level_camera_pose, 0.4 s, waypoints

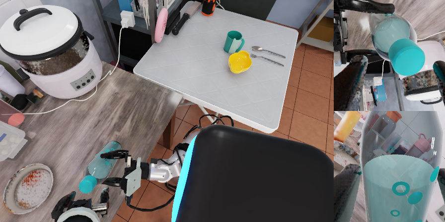R -183 512 90, -99 -12 2, 9 -62 78, 67. L -179 432 21, -23 77 59, -97 -20 -12, 59. Camera 697, 0 88 48, 100 0 0
R454628272401488502509438578067 L455608255477577559403480488059

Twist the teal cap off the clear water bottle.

R454629273401490503509438578026 L453605256477573564403480487068
